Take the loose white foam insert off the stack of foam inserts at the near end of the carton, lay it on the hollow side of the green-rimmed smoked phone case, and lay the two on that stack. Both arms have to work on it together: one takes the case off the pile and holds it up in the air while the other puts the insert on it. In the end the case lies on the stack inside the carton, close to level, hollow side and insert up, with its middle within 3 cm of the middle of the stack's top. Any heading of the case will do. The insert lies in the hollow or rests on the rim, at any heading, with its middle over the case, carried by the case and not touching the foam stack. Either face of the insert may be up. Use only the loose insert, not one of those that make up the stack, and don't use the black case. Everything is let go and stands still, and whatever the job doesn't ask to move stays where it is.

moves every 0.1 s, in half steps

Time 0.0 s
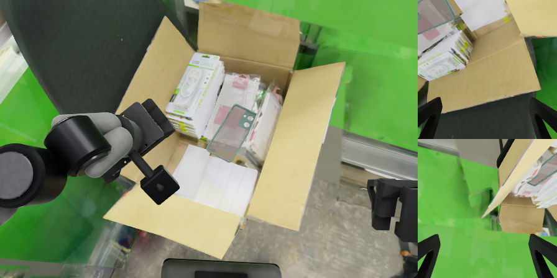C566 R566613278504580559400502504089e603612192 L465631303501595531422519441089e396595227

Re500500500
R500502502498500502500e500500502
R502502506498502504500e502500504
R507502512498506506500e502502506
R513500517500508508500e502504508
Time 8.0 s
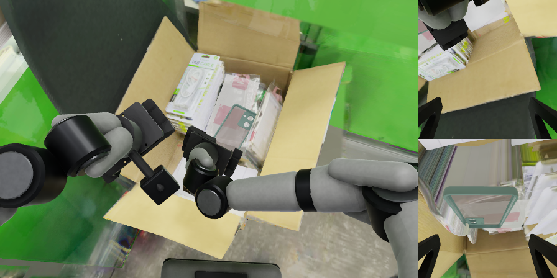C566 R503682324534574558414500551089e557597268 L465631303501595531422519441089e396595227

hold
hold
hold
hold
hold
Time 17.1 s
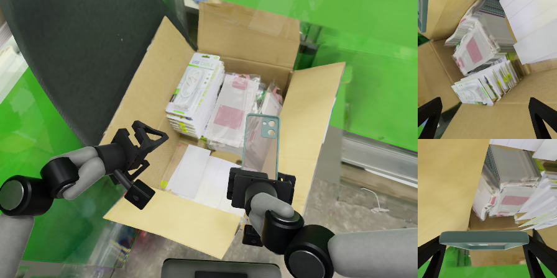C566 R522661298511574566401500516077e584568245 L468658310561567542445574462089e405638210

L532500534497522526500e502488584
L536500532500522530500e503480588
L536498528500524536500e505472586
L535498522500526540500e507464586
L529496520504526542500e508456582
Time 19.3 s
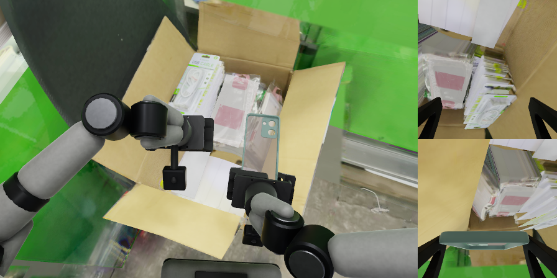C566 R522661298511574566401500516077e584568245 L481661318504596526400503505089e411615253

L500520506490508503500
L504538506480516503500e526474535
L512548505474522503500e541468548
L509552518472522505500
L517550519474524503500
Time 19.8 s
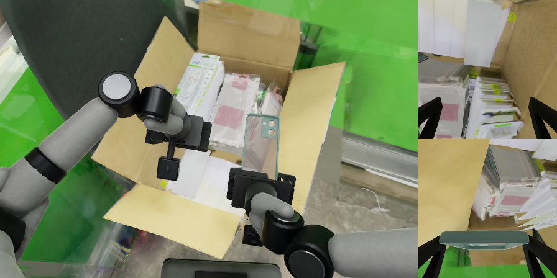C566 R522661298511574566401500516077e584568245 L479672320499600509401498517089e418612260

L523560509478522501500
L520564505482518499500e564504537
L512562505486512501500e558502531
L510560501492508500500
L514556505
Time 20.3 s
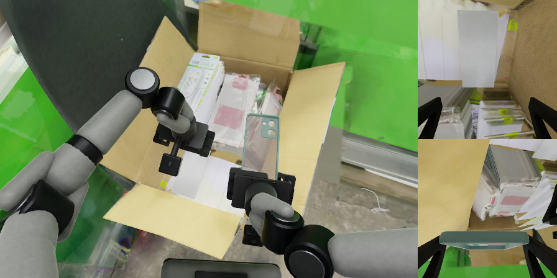C566 R522661298511574566401500516077e584568245 L480689323495600496405497530089e434615269

L516560499498502494500
L509550487494500496500
L510536491e512512499
L510528499e512506501
L506526502
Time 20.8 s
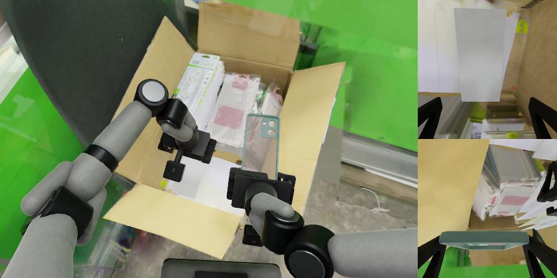C566 R522661298511574566401500516077e584568245 L480700322496600494405498530089e438622268

L508524498
L508522496
L506520494
L508514498e504490506
L508512498e502484508
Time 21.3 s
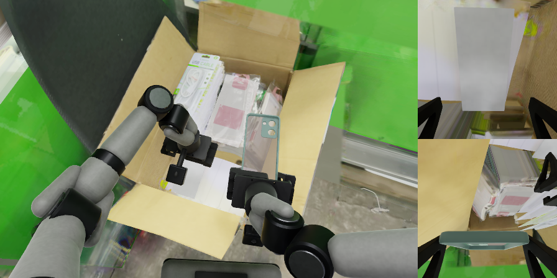C566 R522661298511574566401500516077e584568245 L482706321497600492405500531089e441625268

L502512500
L500506506
L504504502
L508500502
L506498500
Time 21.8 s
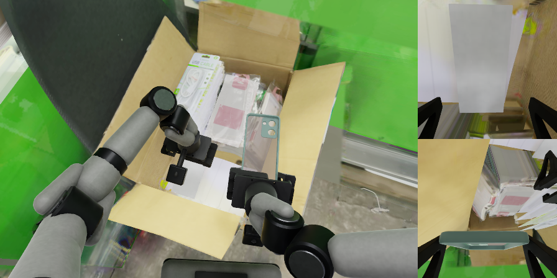C566 R522661298511574566401500516077e584568245 L481707322496600494405498531089e441624269

L504498500e498492502
L504498500
L504500498
L502496502
hold
L502516502
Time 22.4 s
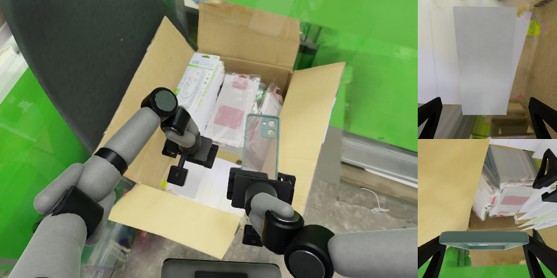C566 R522661298511574566401500516077e584568245 L482708322497600493405499530089e442624269

L504536500
L502530498
L507532488498504498500
L506528496e514494505
L502528498e517488509
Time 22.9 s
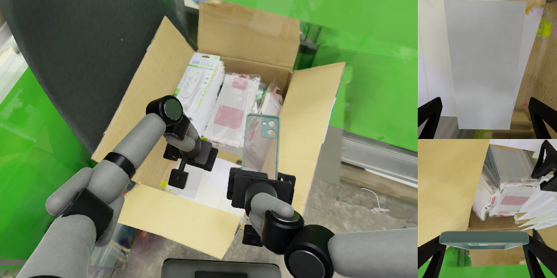C566 R522661298511574566401500516077e584568245 L482716321498600493405501531089e445626269

L498522500
L502512506
L504512502
L504514500
L502516500
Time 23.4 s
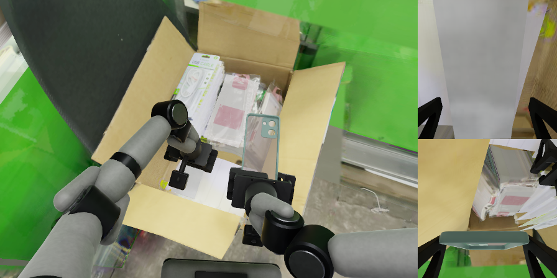C566 R522661298511574566401500516077e584568245 L481719322497600494405499532089e448625270

L502516500e516490507
L502512498e512488507
L500506498500502500474
L500502500500500500474
L500504496498500500486
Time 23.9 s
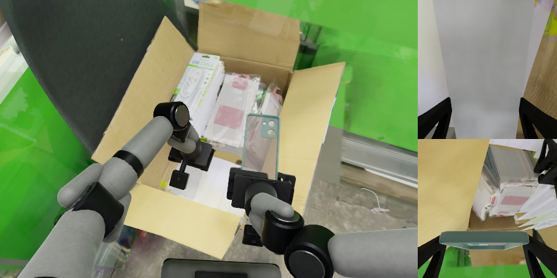C566 R522661298511574566401500516077e584568245 L482720323498600494405500531068e449624271

L500504496
L500504496
L500504498
L500504496500500500506
L500502496
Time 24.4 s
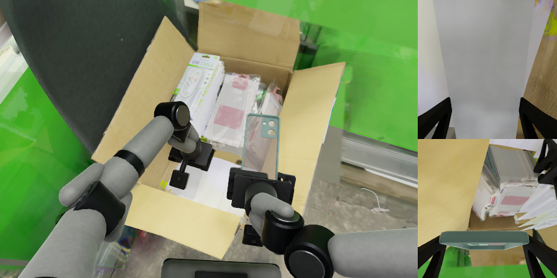C566 R522661298511574566401500516077e584568245 L482720323498600494405500531068e450624271

L502504496
L502504496
hold
L500492498
L500484498
L494456498
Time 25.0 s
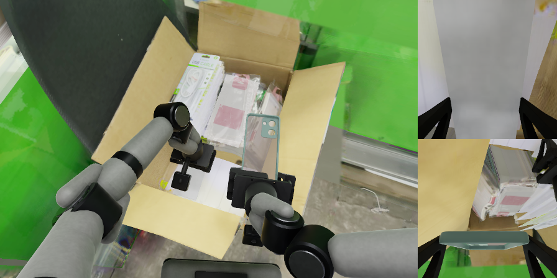C566 R522661298511574566401500516077e584568245 L484719321500600493405502530068e448623270

L484430503
L480446507
L479442513
L488430507e470446508
L492426506e472440507
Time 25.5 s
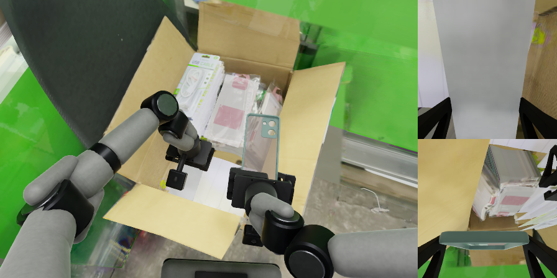C566 R522661298511574566401500516077e584568245 L482706318500600491405503531068e439616270

Re508510496 L489418521506500504500
Re510510495 L491414519
L495418510
L493418512
L495416510
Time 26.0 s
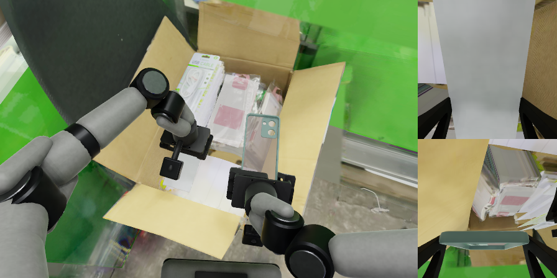C566 R522661298511574566401500516077e585569244 L481688320499600492405502531068e434603271

L497416510
L499416512
L499414512
L499416512502500500500
L511420521502494500500
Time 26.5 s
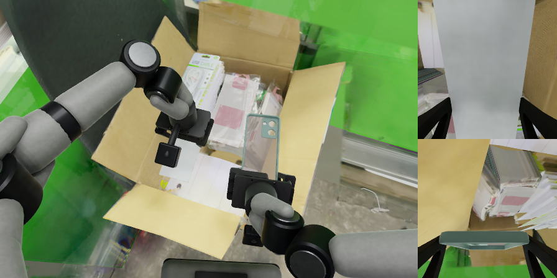C566 R522661298511574566401500516077e585569244 L482671321500600492405502531068e433591271

L522426529502486502500
L524432533504484504500
R494500502 L546450540504482500500
R486500507500498500490 L553470549502476500500
R484502507 L546482544502478502500
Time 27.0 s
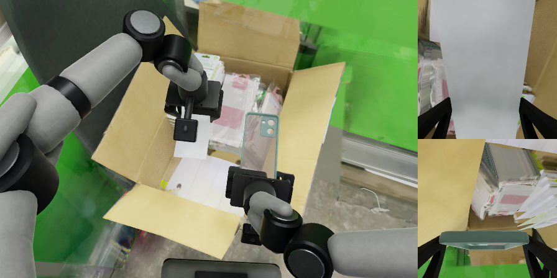C566 R521661299510574567401500516077e585570245 L489659330499600493401500512068e442583274

R471504512500492500490 L554486541502478500500
R459506518500490500490 L561486547502476498500
R459506520500490500490 L552488541502478498500
R453508517498490500490 L533494516500492500500
R455510516498490500490 L510494505
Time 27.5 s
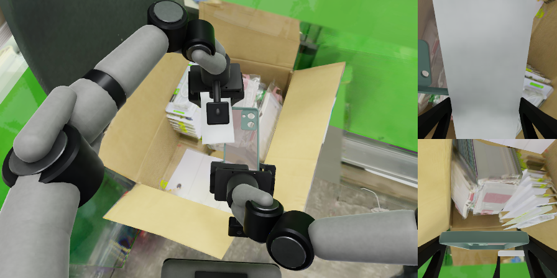C566 R512661303505573568400500507077e581572250 L500658337501600493400500497068e453585277

R453506519498490502490 L502492504
R472508507498494500490 L500492504
R478506507498496500490 L498492504
R476506507498494502490 L498492504
R477506511 L498492504
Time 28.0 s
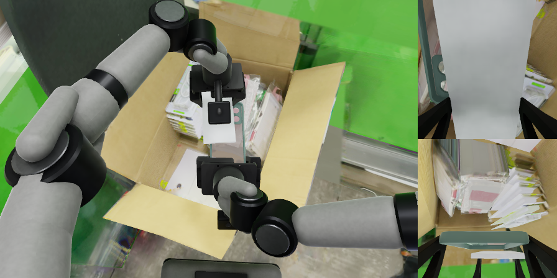C566 R505661306502573568400501503077e578574254 L500658337501600493400500497068e454585277

R478506507498496502490 L498496502
R480506503498496500490
R482504503
R486504503498496502490
R486504505
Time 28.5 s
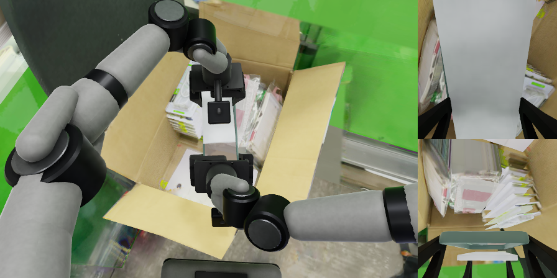C566 R502662307501573568400501500077e576575256 L500658338501600493400500497068e454585277

R486506505498496500490
R488504503
R490504499
R494504500 Le506492500
R496502500 Le506492500
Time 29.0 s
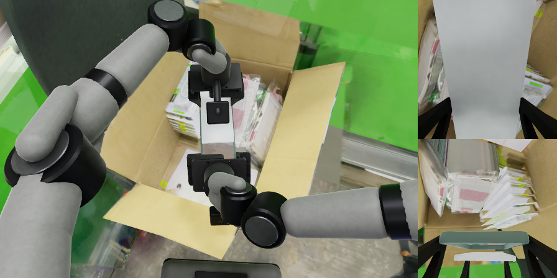C566 R501662308500573568400501499077e575575257 L499658338500600493400499496068e454584277

R496504500
R496504500 L506498500
R496502500 L504498500
hold
hold
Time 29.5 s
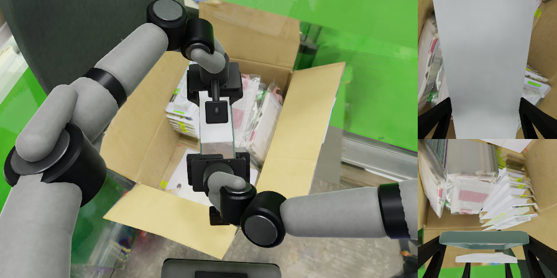C566 R501662308500574568400501499077e575575257 L498658338500600493400499496068e454584277

hold
hold
hold
L502502492
L501502488502502498500
L505500488
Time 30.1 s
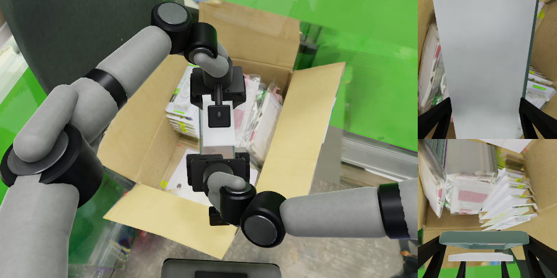C566 R500662308499574568400501499077e575575257 L500658336500600493400500498068e454584276

L496502494
L496506492502500498500
L501508490
L498504496502500500523
L496502502502498502523
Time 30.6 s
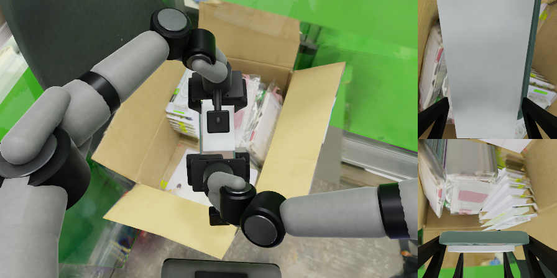C566 R500662308499574568400501499077e575575257 L500659334502600494400502499074e450583276

L496500502502498502515
hold
hold
hold
hold
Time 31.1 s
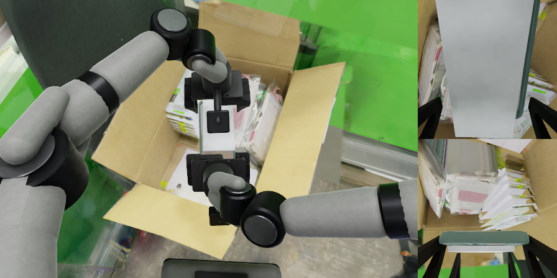C566 R500662308499574568400501499077e575575257 L500659334502600495400501498089e450583275

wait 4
L496508500498500500500
L494512500494500498500
L494510500
L498512500
L504514498
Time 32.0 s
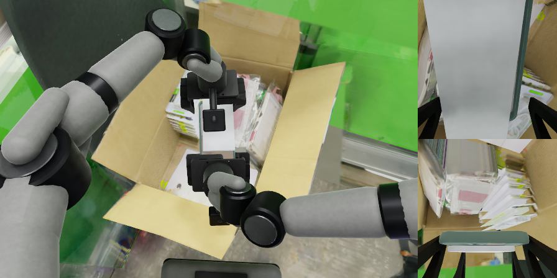C566 R500662308499574568400501499077e575575257 L498661335502600493400502497089e450584276

L504516498
L502514498
L502508500500498500479
L502502500500500500479
L500500502500500500488
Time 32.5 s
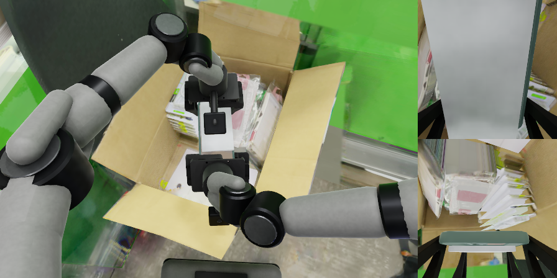C566 R500662308499574568400500498077e575575257 L498663335502600493400501497076e450585276

L500500500500500500492
L500500500500500500492
L500500500500500500492
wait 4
R500500500500500502514
R500500500500500500514
R500500500500500500512
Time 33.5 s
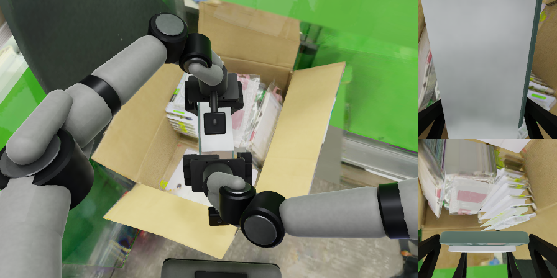C566 R500662308499574567400500498087e575575257 L498663335502600493400501497076e450585276

hold
hold
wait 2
R499480484
R500458472
R502434456
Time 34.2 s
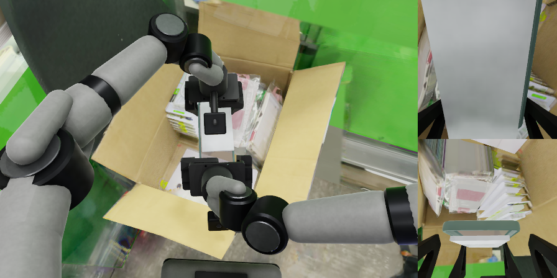C566 R499658304498574567400499497089e576573255 L498663335502600493400501497076e450585276

R507422452
R506448470
R506478494
R508498506
R508500504
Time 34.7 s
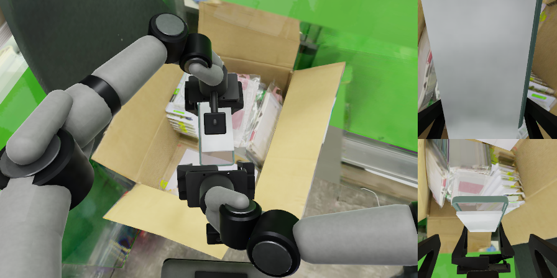C566 R499649298497574567400499497089e578566251 L498663335502600493400501497076e450585276

R506500504
R504500502
hold
hold
R528494497498504500500
R556488493494508500500
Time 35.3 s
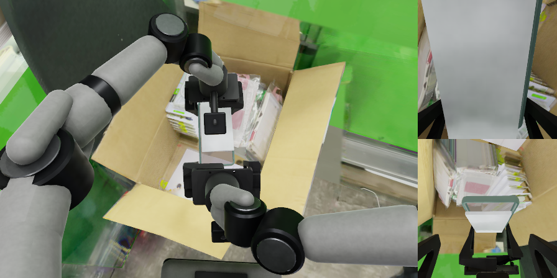C566 R504649299501575567400501501089e580565248 L498663335502600493400501497076e450585276

R574484494492510500500 L500502500500498500490
R567484488490506503500 L500502498500494500490
R570484490492508502500 L500504496498492500490
R542488494496504502500e510470453 L496504496
R542488492494504502500e505470452 L494504496500490500490
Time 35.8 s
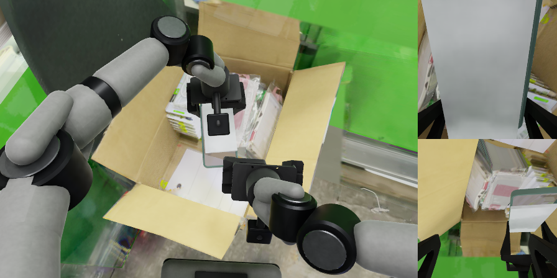C566 R520646298506579561400501508089e587559234 L500663334502600493400502495076e450585276

R552484491494504502500 L494508492500482500490
R570480494494508504500 L491510488500480500490
R544488496496506504500 L494502496500488498490
R544490496494506502500 L496502496500486498490
R556488491492506502500e501482448 L496508492500478498490
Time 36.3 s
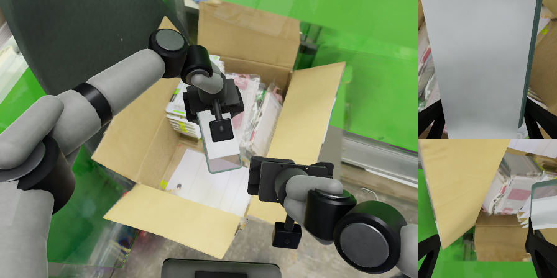C566 R533643295507583555401501512089e591555221 L498667332502600493402501479076e445584274

R574482494492510502500e502480434 L493512486500474500490
R546484502498506500500 L492506492500484500490
R510492501 L494506492500480498490
R494498498 L493512488500468498490
R492500498 L489520481498462500490
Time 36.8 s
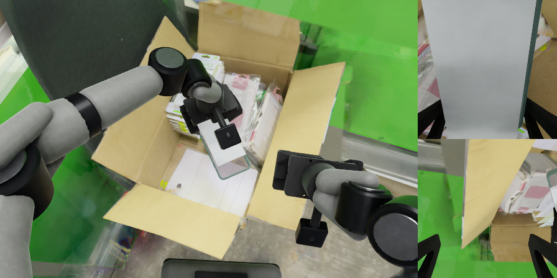C566 R542641295511584553402502517089e591553213 L497670329504600494409500458076e440583272

R492500498 L487518481498462500490
R496502498 L487518483500462500490
L487520483500464500490
Re490488501 L485524481500464500490
Re488488501 L485524481500462500490e475510489
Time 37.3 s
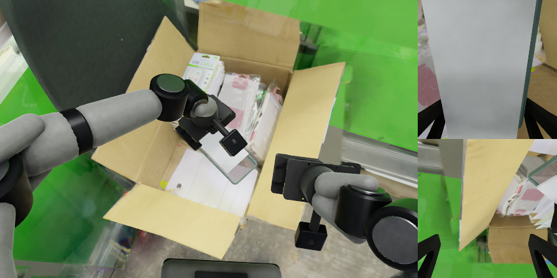C566 R541642293509585552401501516089e590552213 L494676324504600495428500431076e435583270

R498496504 L483530477500462500490e475516491
R500496506 L483536475500462498490
L474550469498464498490
L468560466498464498490
L475544473498476500490
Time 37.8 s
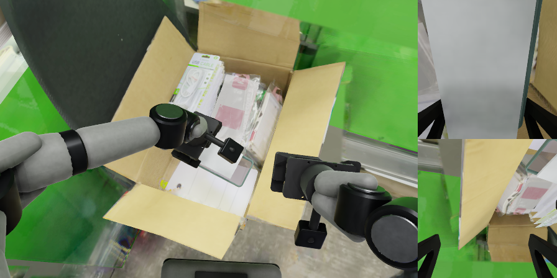C566 R541641294509584553401501516089e590551213 L489686318506600497452501412076e431587268

L481548479498484500490
L485560483500486498490
L485562485500486500490
L485574485496490500490
L492574494
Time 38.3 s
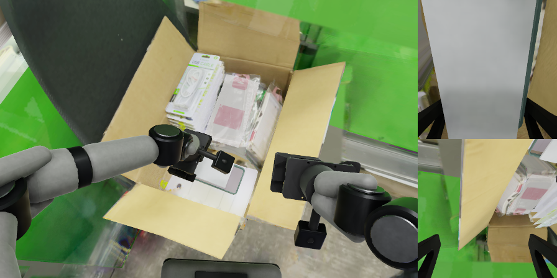C566 R541641294509584553401501516089e589551213 L484700315506600497462500408076e430595267

L500570496
L504558498
L504548502
L504538504
Re492492500 L504530504
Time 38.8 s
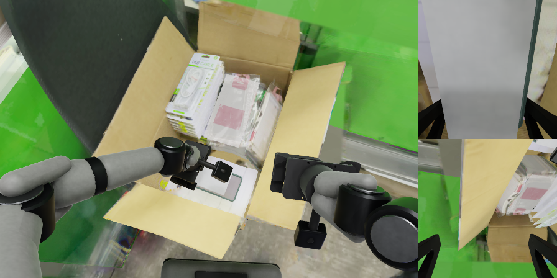C566 R541641294509585552401501516089e589551213 L484714314506600496462499408076e433605268

Re492492500 L502524506
R498496502 L502514506e500520498
L500512506
L498514502
L498516498
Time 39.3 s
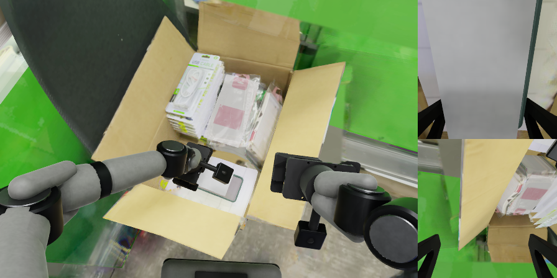C566 R541641294509585553401501516089e589550213 L485717314507600498462500408076e434608268

L496512502
L502510506
L502510506
L500508504
L498504502
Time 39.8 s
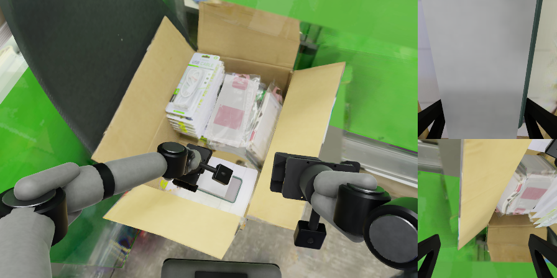C566 R541641294509584553401501516089e588550213 L485720314507600497462500408076e435610268

L498502502
L498502502
L498502502
L498502502
L498502502
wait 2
L498502500500500502515
L498502500500500502515
L500500498500500500512
hold
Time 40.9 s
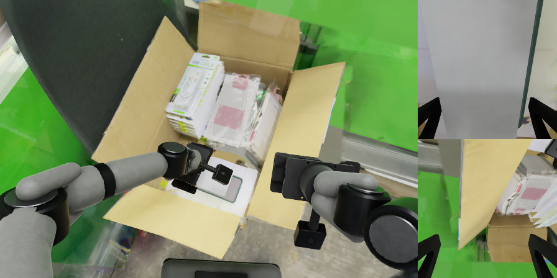C566 R541641294509585553401501516089e588550213 L485720314506600497462500408088e435611268

hold
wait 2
L500494500
L502490500
L502474500
L498458500
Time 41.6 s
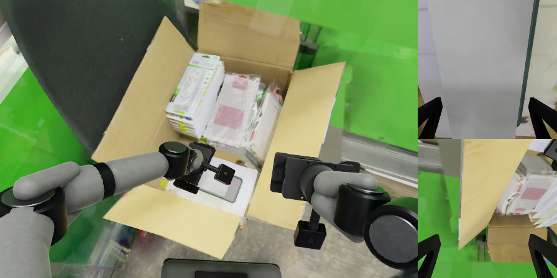C566 R541641294509585553401501516089e588550213 L486717314507600498461501408089e434608268

L494428502
L494408500
L494396504
L494396506
L498400506
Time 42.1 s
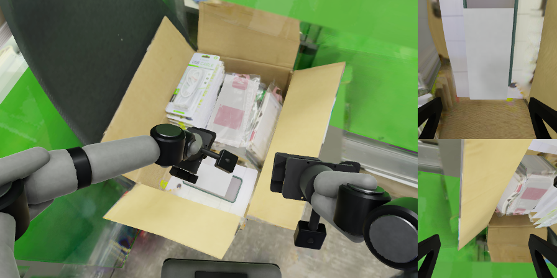C566 R541641294509585553401501516089e588550213 L487694315507600498461501408089e429594267

L504402508
L513400511e489454491
L519396517e492458492
L511438511
L500480504
